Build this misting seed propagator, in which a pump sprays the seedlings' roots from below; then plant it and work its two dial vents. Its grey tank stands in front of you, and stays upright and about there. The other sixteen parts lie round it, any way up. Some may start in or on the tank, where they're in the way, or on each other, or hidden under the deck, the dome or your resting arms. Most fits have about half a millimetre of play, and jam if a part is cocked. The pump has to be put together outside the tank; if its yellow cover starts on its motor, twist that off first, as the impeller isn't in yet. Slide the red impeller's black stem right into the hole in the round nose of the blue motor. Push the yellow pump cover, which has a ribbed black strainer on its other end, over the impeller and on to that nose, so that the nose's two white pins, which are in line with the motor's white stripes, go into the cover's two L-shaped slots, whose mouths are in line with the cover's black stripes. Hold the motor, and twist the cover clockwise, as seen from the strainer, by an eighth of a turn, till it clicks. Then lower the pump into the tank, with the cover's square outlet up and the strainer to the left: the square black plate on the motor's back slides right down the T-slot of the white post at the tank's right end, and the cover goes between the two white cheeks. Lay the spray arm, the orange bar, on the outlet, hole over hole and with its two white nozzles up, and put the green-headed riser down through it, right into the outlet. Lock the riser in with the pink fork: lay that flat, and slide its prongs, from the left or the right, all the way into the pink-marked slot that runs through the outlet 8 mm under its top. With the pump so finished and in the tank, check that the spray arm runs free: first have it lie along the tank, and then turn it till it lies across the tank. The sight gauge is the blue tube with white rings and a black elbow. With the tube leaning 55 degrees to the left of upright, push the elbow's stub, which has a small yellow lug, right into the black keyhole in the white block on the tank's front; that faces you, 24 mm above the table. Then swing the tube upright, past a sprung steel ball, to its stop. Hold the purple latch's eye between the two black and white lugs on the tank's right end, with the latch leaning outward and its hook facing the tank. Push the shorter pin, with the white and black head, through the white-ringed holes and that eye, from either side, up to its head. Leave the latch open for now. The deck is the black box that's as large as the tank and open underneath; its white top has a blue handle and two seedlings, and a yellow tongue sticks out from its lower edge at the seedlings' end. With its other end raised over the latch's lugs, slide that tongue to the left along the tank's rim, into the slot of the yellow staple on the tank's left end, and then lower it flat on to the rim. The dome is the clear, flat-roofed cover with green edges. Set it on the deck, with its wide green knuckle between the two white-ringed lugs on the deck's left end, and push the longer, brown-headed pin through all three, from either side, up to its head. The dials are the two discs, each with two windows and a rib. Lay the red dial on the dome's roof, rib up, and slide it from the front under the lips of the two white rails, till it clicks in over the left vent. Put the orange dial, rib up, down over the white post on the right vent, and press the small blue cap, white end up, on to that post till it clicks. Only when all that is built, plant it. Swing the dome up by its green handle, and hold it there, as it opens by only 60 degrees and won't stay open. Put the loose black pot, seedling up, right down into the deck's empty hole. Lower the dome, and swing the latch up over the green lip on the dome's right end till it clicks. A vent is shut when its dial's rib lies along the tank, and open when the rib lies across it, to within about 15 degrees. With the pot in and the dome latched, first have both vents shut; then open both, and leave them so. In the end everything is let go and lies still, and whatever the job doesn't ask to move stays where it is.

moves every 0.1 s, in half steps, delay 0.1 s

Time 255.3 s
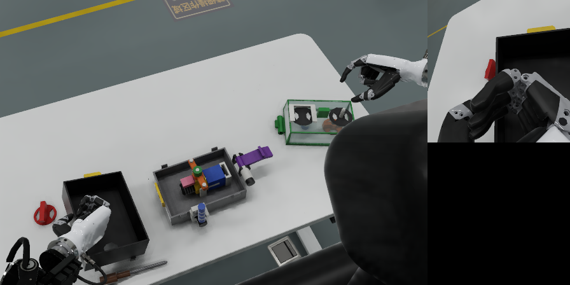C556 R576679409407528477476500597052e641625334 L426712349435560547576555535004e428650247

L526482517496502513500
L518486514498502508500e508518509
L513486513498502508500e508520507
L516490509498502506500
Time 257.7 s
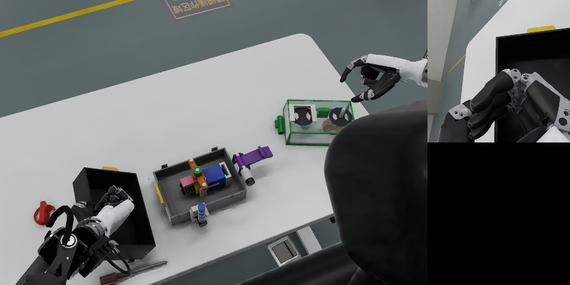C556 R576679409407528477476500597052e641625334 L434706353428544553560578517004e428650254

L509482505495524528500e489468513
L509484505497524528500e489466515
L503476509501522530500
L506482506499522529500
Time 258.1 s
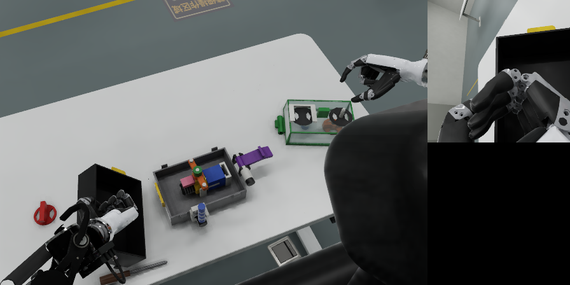C556 R576679409407528477476500597052e641625334 L436703354430531565545589506004e426646256

L510490503497522528500
L510492503498518531500
L510494503500516532500e498482520
L515500505503516530500e498484525
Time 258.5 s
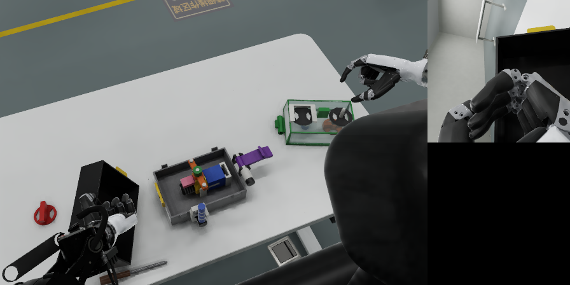C556 R576679409407528477476500597052e641625334 L438703353435519573526597498004e426644259

L509488511506516533500
L510496509504512533500
L513508504502510528500
L509496511506506521500
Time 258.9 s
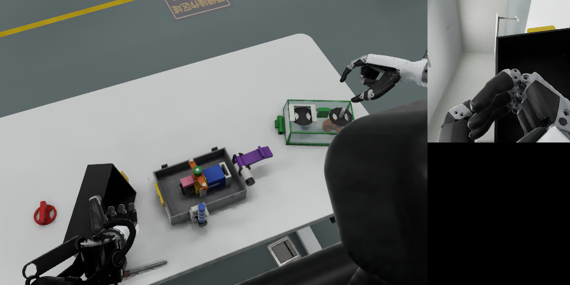C556 R576679409407528477476500597052e641625334 L440704353439505579506600498004e426640265

L505486516508506521500e518416594
L507486519507508523500
L508488521507508525500
L510488520505506516500e546458578
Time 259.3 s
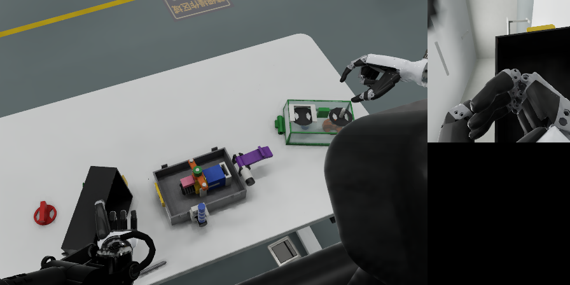C556 R576679409407528477476500597052e641625334 L439706352441494581489599500004e430626282

L516484522504506506500
L507490511
hold
hold
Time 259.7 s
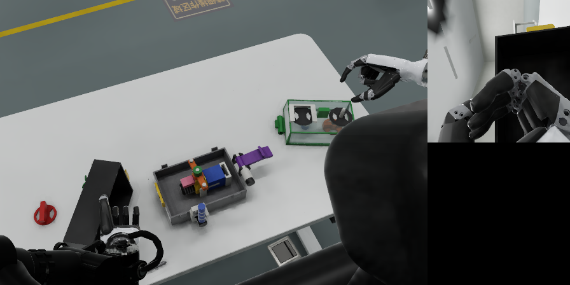C556 R576679409407528477476500597052e641625334 L441704355443491582487599502004e435623289

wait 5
L499504502
L499508502
L501514498
L501516496e517496524
L501512498e518492523
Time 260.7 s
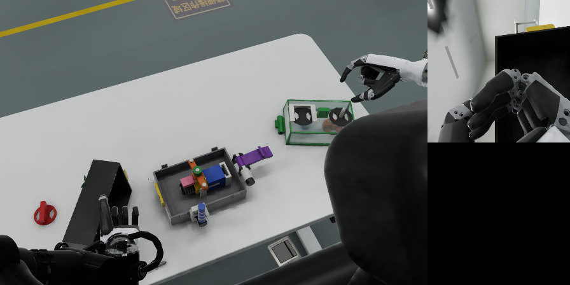C556 R576679409407528477476500597052e641625334 L441706354443491582487599502004e435623289

L508498509
L505500504
hold
L503502499500500500531
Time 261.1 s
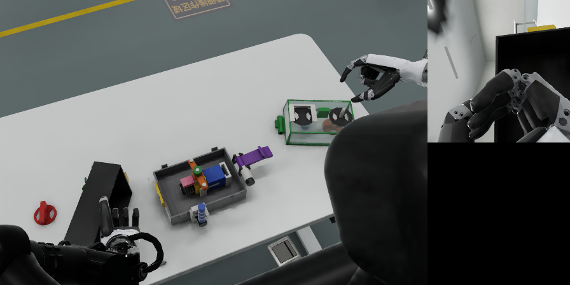C556 R576679409407528477476500597052e641625334 L441706355443491582487599502004e437622292

L503502497500500500531
L503502497498500499519
L503504497498500499505e511494512
L503504499e511494512
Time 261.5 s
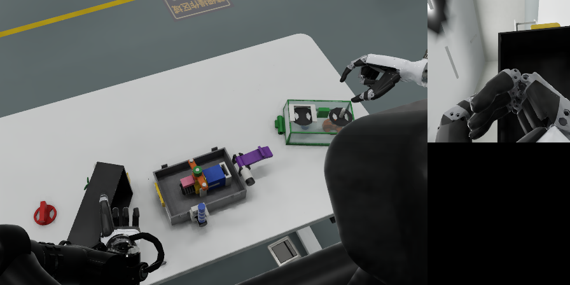C556 R576679409407528477476500597052e641625334 L441706354443491581487599502026e437622292

L508502502
L515502492497512495500
L522506484495522490500
L520500483495522488500
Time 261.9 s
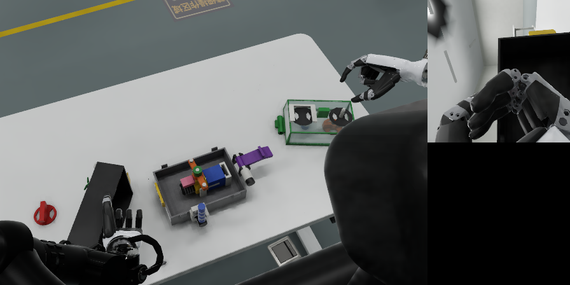C556 R576679409407528477476500597052e641625334 L445707354450494587491600502026e437620292

L514496488497516491500
L512498489498512493500e501480498
L506498494499508496500e506486506
L511498499499508496500
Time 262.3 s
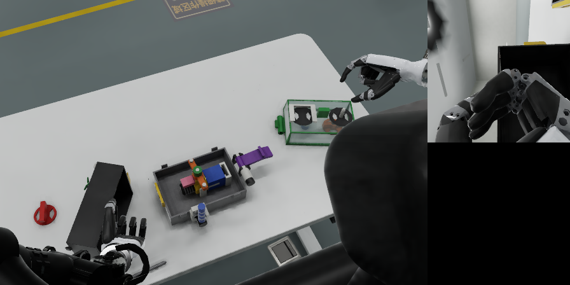C556 R576679409407528477476500597052e641625334 L447707351459498591496600501026e436617289

L511498497499508496500
L508500494499508496500
L506500494499508496500
L506500494497508495500
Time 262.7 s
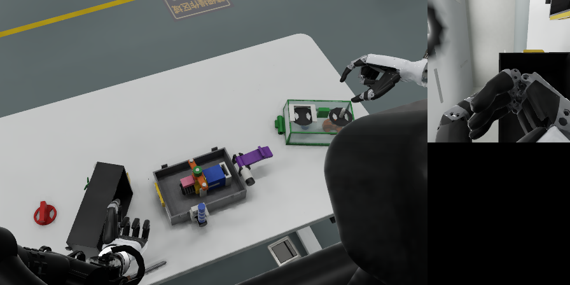C556 R576679409407528477476500597052e641625334 L450707351465499594499600501026e436616289

L506500494497506497500
hold
hold
hold
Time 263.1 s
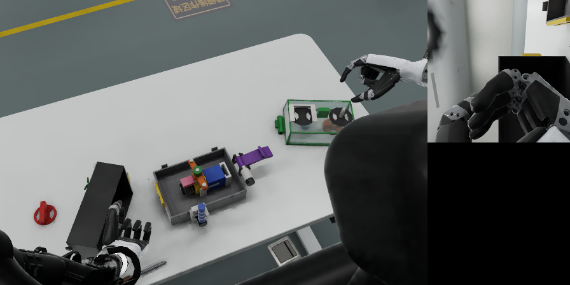C556 R576679409407528477476500597052e641625334 L451706350467501594500600499026e435615288

hold
hold
hold
hold
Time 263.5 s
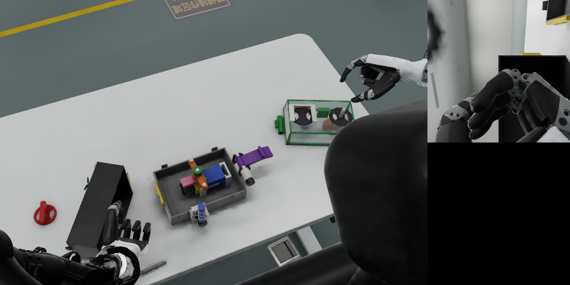C556 R576679409407528477476500597052e641625334 L451707350467501594500600499026e435612287

hold
L500454500502502501500
L497408501
L489392509505510510536
L484404512508518521536e492438439
L482434509508524526520e493462451
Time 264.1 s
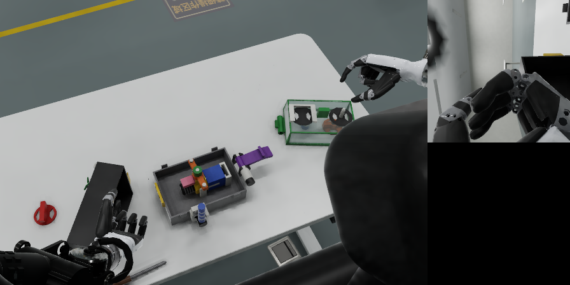C556 R576679409407528477476500597052e641625334 L451690350476499597493600500057e435602280

L477456505508522528505
L480472504506524527500
L482472509506526527500
L481486507506524527500
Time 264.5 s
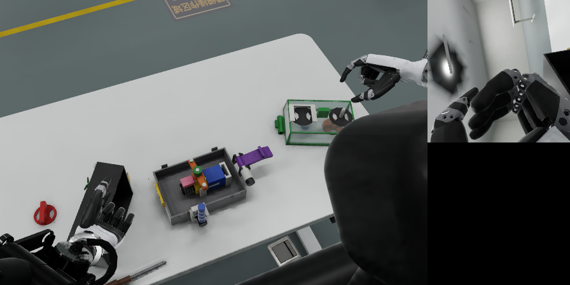C556 R576679409407528477476500597052e641625334 L447684350496492600475596507059e435597276

L483492507506524527500
L484502505503524528500
L486502506503526528500
L486502506505526529500e496506501
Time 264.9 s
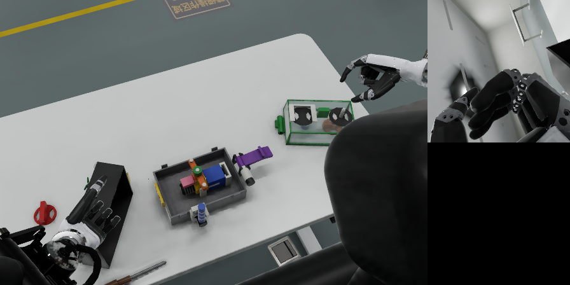C556 R576679409407528477476500597052e641625334 L444684351516490598458589516059e435596276

L484502505506526527500e496508499
L479506500504522527500
L481506500503524528500
L486506504503526528500
